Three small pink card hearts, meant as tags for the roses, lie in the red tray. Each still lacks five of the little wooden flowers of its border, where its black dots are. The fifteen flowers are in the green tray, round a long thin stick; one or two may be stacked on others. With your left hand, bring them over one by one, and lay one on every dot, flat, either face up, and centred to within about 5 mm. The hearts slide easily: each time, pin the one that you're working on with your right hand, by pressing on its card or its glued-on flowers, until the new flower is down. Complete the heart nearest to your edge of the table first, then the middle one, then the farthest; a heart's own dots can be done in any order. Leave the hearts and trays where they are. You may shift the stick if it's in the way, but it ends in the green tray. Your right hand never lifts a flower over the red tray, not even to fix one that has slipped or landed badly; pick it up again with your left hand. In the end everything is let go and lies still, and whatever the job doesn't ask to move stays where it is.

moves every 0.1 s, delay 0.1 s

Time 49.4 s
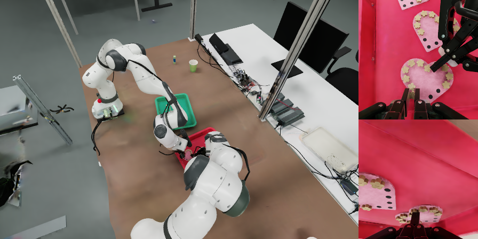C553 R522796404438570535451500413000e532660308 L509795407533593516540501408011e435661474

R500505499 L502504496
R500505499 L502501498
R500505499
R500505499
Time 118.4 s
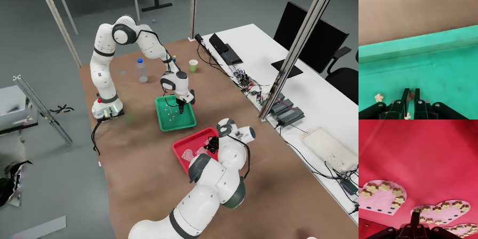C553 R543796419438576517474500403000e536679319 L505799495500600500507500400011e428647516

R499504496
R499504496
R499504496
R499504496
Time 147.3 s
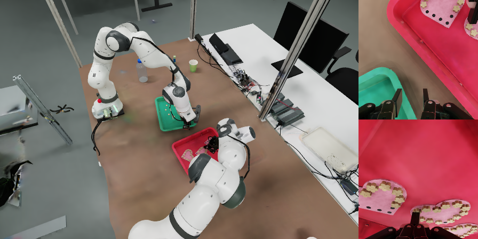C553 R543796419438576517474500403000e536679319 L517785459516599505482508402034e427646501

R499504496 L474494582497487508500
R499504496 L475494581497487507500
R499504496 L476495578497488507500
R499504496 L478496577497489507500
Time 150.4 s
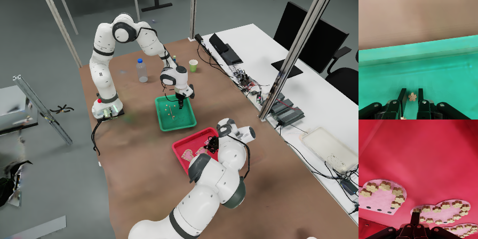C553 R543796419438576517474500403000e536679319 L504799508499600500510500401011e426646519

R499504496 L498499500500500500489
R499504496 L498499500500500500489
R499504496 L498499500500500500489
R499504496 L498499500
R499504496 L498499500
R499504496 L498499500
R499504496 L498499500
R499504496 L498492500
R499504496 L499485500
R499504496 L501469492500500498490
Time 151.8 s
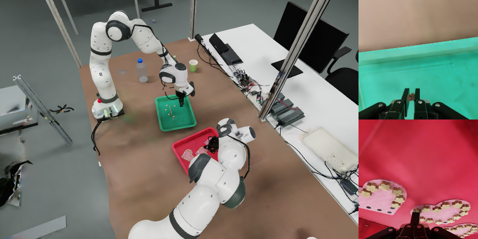C553 R543796419438576517474500403000e536679319 L506786501504600501510501400011e420641514

R499504496 L513487413499500492490
R499504496 L516497406499500491490
R499504496 L522501404499500489490
R499504496 L528503404499500488490
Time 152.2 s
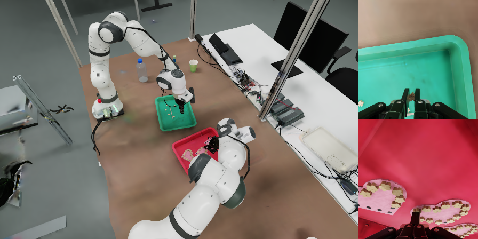C553 R543796419438576517474500403000e536679319 L508782475512599503509502400011e418639505

R499504496 L533506404499499488490
R499504496 L535509403498499489490
R499504496 L537510402498500489490
R499504496 L537512401498500490490
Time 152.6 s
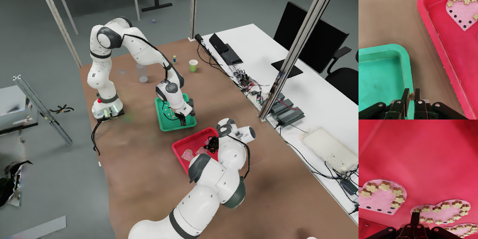C553 R543796419438576517474500403000e536679319 L513780447524597504509502400011e422642495

R499504496 L537512402498500491490
R499504496 L537520410499499492490
R499504496 L539527418500499492490
R499504496 L540539438500499494490
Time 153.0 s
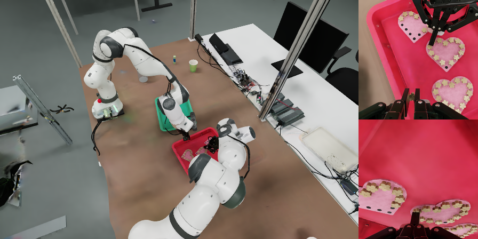C553 R543796419438576517474500403000e536679319 L519781421533594504509501400011e428650484

R499504496 L539548455500499495490
R499504496 L535548473
R499504496 L531544484
R499504496 L525533489
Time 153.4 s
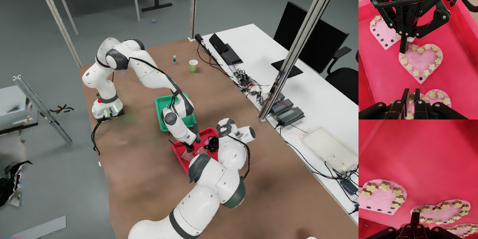C553 R543796419438576517474500403000e536679319 L526791412536593505510502401011e435659476

R499504496 L521524490
R499504496 L516516489
R499504496 L512512489
R499504496 L510510489
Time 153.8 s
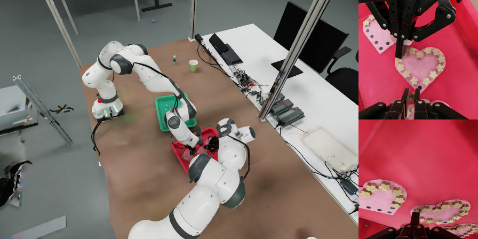C553 R543796419438576517474500403000e536679319 L529794412536593506510502401011e438664475

R499504496 L509510490
R499504496 L508510491
R499504496 L508511492
R499504496 L507510493
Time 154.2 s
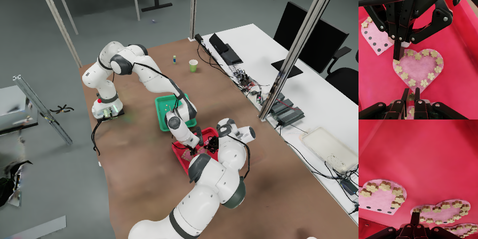C553 R543796419438576517474500403000e536679319 L529795411537593505510502401011e438665474

R499504496 L505508494
R499504496 L503505496
R499504496 L502501498
R500504495 L501498499
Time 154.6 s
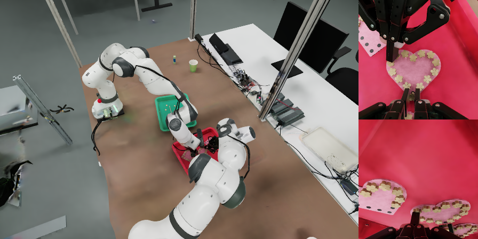C553 R543796419438576517474500403000e536679319 L531797409537593504510500400011e439667474

R500504495
R500504495 L499499501
R500504495 L498499501
R500504495 L498499501
R500504495 L498499501
R500504495 L499499501
R500504495 L499499501
R500504495 L499499501
R500504495 L499499501
R500504495 L499499501
R500504495 L499499501
R500504495 L499499501
R500504495 L499499501
R500504495 L499499501
R500504495 L499499501500500501514
R500504495 L499499501500500501505
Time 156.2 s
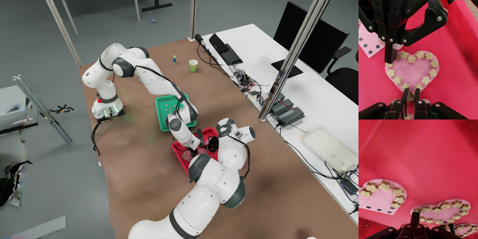C553 R543796419438576517474500403000e536679320 L531797409537593504510500400011e440667473

R500504495 L499499501500500501505
R500504495 L499499501
R500504495 L499499501
R500504495 L499499501
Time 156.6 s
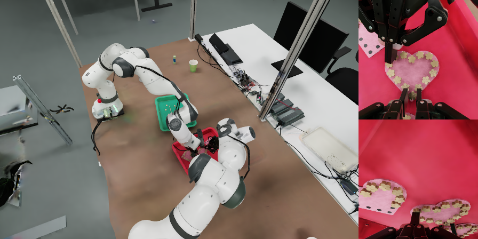C553 R543796419438576517474500403000e536679320 L531797409537593504510500401016e440667474

R500504495 L498499501
R500504495 L498499501
R500504495 L498499501
R500504495 L498500500
R500504495 L497500500
R500504495 L495494501
R500504495 L493489501500501503500
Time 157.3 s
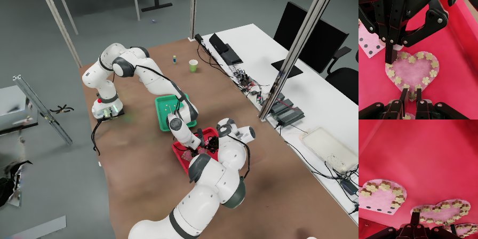C553 R543796419438576517474500403000e536679320 L531797409537593503510500401016e439666474

R500504495 L488473506500500505500
R500504495 L485460510500500507500
R500504495 L485454517500500508509
R500504495 L484454521500501508509
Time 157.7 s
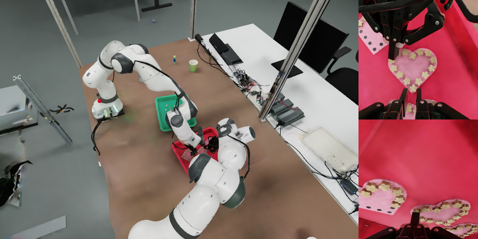C553 R543796419438576517474500403000e536679320 L528788409530595502510499401019e438662478

R500504495 L487465521501501507506
R500504495 L489477518501500506500
R500504495 L492490511501500504500
R500504495 L494498505
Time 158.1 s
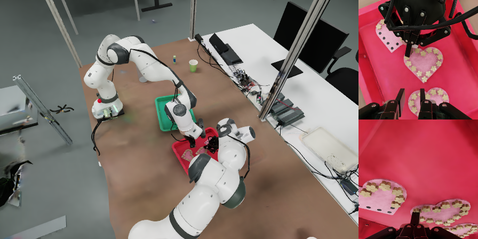C553 R543796419438576517474500403000e536679320 L525778415524597502510500400025e434656483

R500504495 L497502502
R500504495 L498502501
R500504495
R500504495
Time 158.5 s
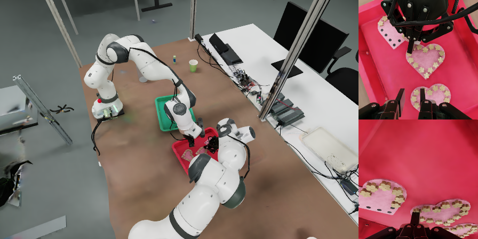C553 R543796419438576517474500403000e536679320 L524779415523597502509500400025e434655484

R500504495 L502500501
R500504495 L502500501
R500504495
R500504495
R500504495
R500504495
R500501495 L499500506500500500508
R500499495 L497500513500500500508
R500496495 L490501533500501501506
R500493495 L483501551499501502500
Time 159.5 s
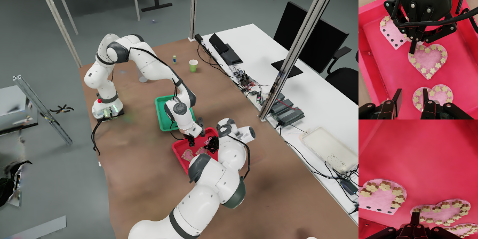C553 R543796419438576517474500403000e536679320 L524779418522597503510501400033e433653486

R500489495 L476500571499502503500
R500484495 L470499585498502504500
R500479495 L465498592498503504500
R501474496 L462497594498503505500
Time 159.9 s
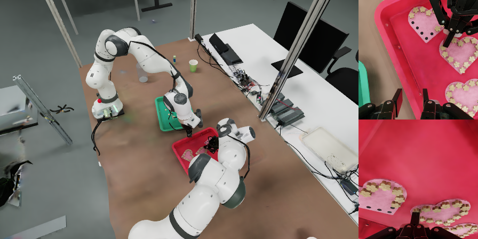C553 R543796419438576517474501403000e536679319 L519781441517599503508502400033e429647495

R507466497499504500500 L461497592498504505500
R513460498499508500500 L461496590498504505500
R524464499498513501500 L463497589498504504500
R532471500498516502500 L464497588499504504500
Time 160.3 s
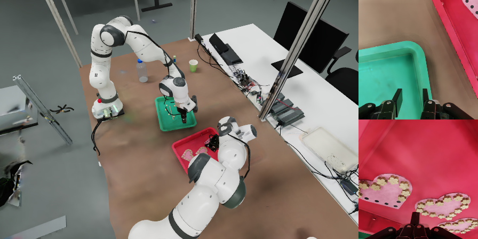C553 R547791421440577520471501404000e536677318 L508781470508600501505501400033e420640505

R530487499499518502500 L465498588499504503500
R526500501499518502500 L467498587499504503500
R516505503500515501500 L471508578499503502500
R507506503500512501500 L474519569500503502500
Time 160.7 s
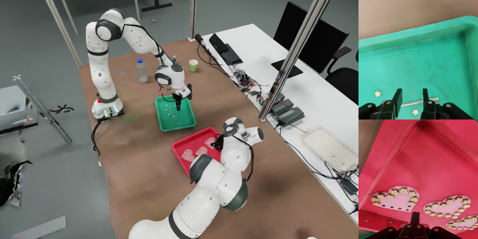C553 R555791420442577527458500409000e537676317 L498782498502600500502500400033e413636510

R502502504500509501500 L482532548500503502500
R501496503500507501500 L489541531
R501492503500506501500 L498541514
R501490503500505501500 L503539504
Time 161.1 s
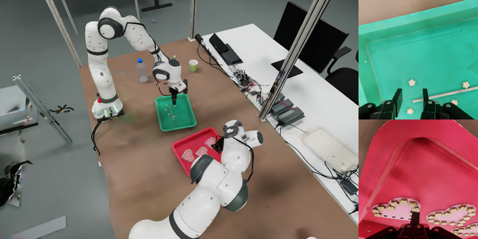C553 R555794420443577529454500411000e537677317 L492790512498600500501500400033e413637515

R501490503500505501500 L506531499
R501490503500504501500 L508522498
R500490502500503501500 L510514497
R499491500 L511508498
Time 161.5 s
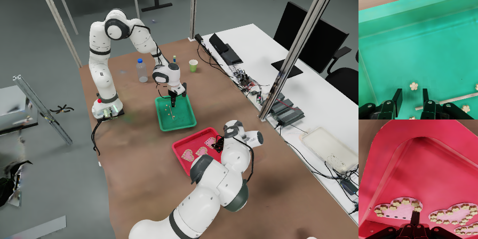C553 R556793421444577530452500412000e537676317 L490797512498600499499499400033e418640518

R499492499 L512505498
R499495498 L512504498
R500498497 L511504499
R500500498 L511505499
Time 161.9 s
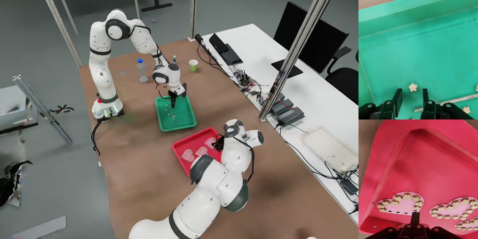C553 R556791421444577531451500413000e537675316 L491797512498600499499499400033e419641518

L509505499
L506505499
L504503499
L502501500
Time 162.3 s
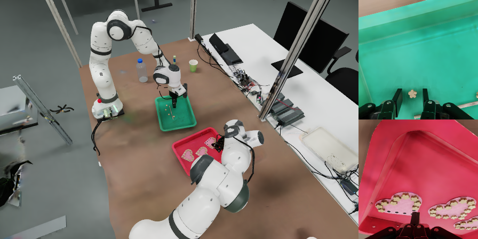C553 R555791421444576531451499413000e537675316 L493799512500600500500500400033e420642518

hold
hold
hold
L498499500
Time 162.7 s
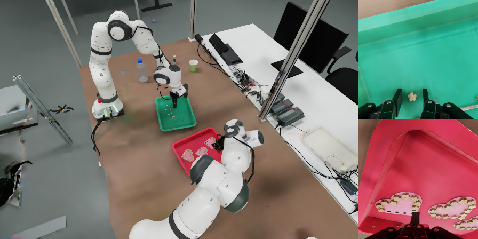C553 R555791421444576531451499413000e537675316 L493799512500600500500500400033e421642518

L498499500
L498499500
L498499500
L498499500
L498499500
L498499500
L498499500
L498499500
L498499500
L498499500
L498499500
L499499500500500500467
L499498500500500500467
L499498500500500500470
L499499500500500500480
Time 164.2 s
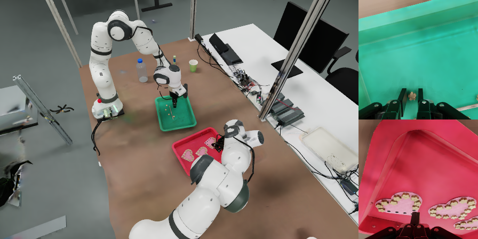C553 R556791421444576531451499413000e537675316 L493799512500600500500500400011e421642518

L499499500500500500489
L500499500500500500489
L500499500500500500489
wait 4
R501505500 L500493500
R502509500 L501486499
R503512500 L505470493500500498490
R504513500 L508456487500500497490
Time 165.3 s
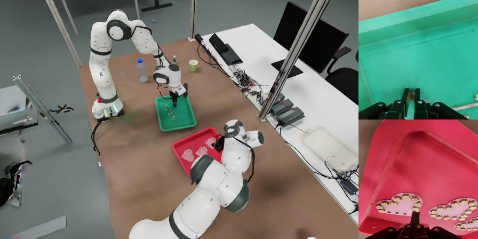C553 R556792421443576531451499413000e537676316 L494796511501600500500500400011e418640517

R504512500 L518455472500500495490
R503510500 L527460459500501494490
R503506500 L538475443500501493490
R502504500 L547489430499500493490
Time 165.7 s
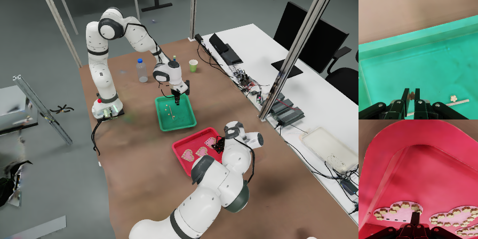C553 R556796421443576531451499413000e538678317 L501783501509600500499501400011e414637512

R502502500 L557498423499499492490
R502501500 L564505421499499492490
R502501500 L569510422498499491490
R502501500 L573514423498498491490
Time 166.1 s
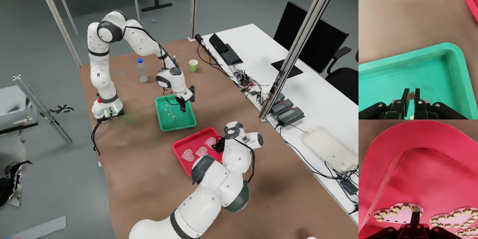C553 R556796421443576531451499413000e538678317 L515779477519598501499501400011e419640506

R502502500 L574516424498498491490
R501503500 L575517423499498491490
R500504500 L574519426499499491490
R500504500 L572520431500499492490
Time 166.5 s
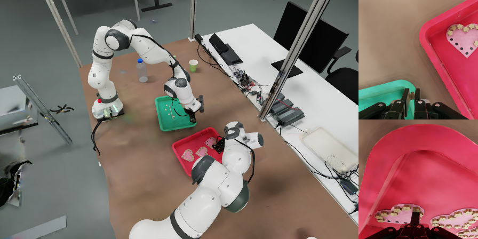C553 R557796421443576531451500413000e538678317 L532779454529596499499499400011e430648498

R500504499 L564527446501498493490
R500503499 L558533460501498494490
R499504498 L545535477502498495490
R499505497 L535534489502498497490
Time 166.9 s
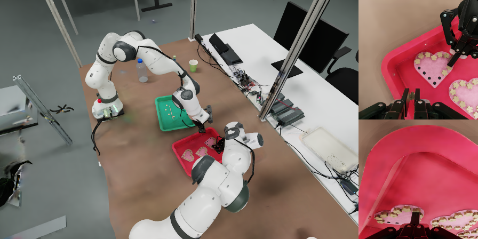C553 R557796421443576531451500413000e538679317 L546783439535594499499499400011e438657491

R499505497 L526526497
R499505497 L520518500
R499505497 L516512500
R499505497 L513510500
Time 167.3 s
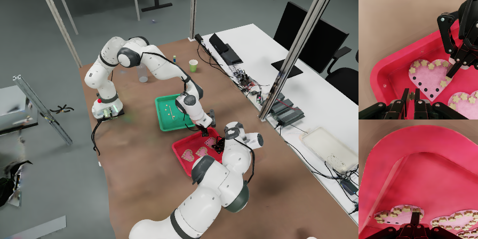C553 R557796421443576531451500413000e538679317 L549787438536593499500499400011e442663488

R499505497 L511510500
R499505497 L509510500
R499505498 L506509500
R499505497 L503505500
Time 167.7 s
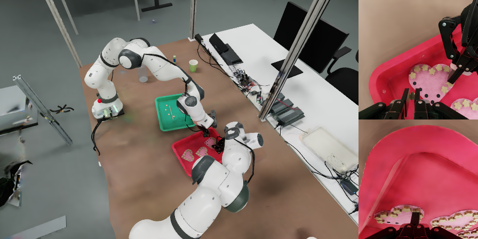C553 R557796421443576531451500413000e538679317 L552790438537593500501500400011e443665488

R499505498
R499505498
R499505497 L499497501
R499505498 L498497502
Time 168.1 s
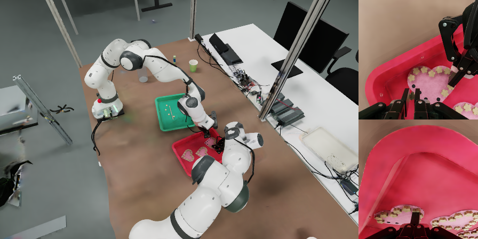C553 R557796421443576531451500413000e538679317 L553790438537593500501500400011e444666487

R499505498 L497498502
R499505498 L497498501
R499505498 L497498501
R499505498 L497498501
R499505498 L497498501
R499505498 L497498501
R499505498 L497498501
R499505498 L497498501
R499505497 L497499501
R499505497 L497500501
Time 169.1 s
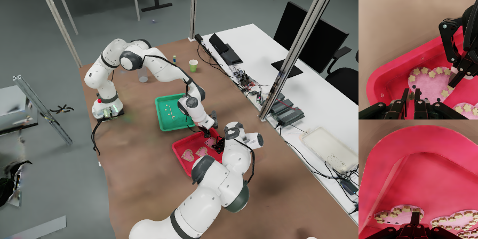C553 R557796421443576531451500413000e538679317 L553790438537593501501500400011e444666487

R499505498 L497501501
R499505498 L498501501
R499505498
R499505498
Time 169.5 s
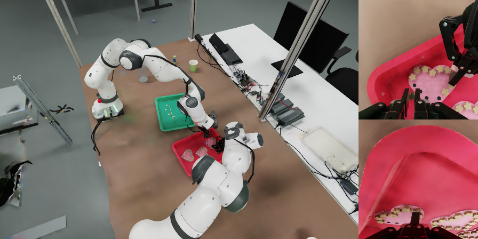C553 R557796421443576531451500413000e538679317 L552790438537593501501501400011e444666487

R499505497
R499505498
R499505498 L502502500
R499505498 L503505500
R499505498 L506511500
R499505497 L508517499499501500490
R499505498 L510521498
R499505497 L512523497
R499505498 L514520495
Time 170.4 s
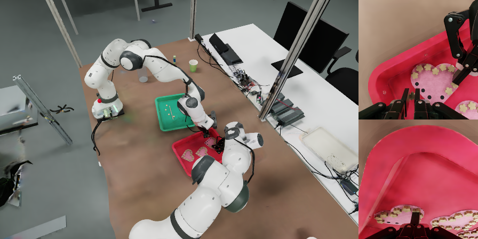C553 R557796421443576531451500413000e538679317 L551793439535594502501501400011e444666487

R499505498 L516517494498502498490
R499505497 L517512493498502498490
R499505498 L516509493498502498490
R499505498 L515507492498502498490
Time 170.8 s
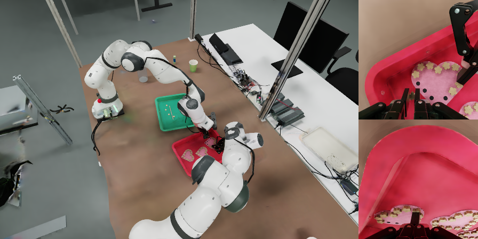C553 R557796421443576531451500413000e538679317 L552795440535594502501501400011e445668487

R499505497 L514507493498502498490
R499505498 L514507493499502498490
R499505498 L513508493499503498490
R499505498 L512507493499502498490
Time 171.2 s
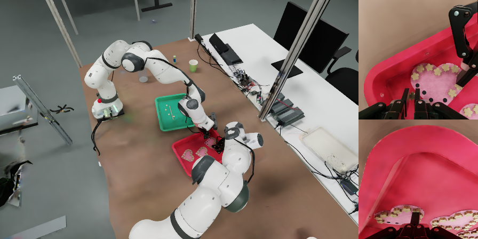C553 R557796421443576531451500413000e538679317 L553796439536593501501501400011e446669487

R499505498 L509506495
R499505498 L506503497
R499505498 L503500499
R499505498 L501498500
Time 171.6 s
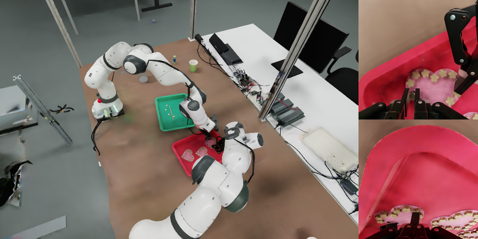C553 R557796421443576531451500413000e538679317 L556798438537593500500500400011e447672487

R499505498 L499498501
R499505498 L498498501
R499505497 L498498501
R499505498 L498498501
R499505498 L498498501
R499505498 L498498501
R499505497 L498498501
R499505497 L498498501
R499505497 L498498501
R499505498 L498498501
R499505498 L498498501
R499505498 L498498501
R499505498 L498499501
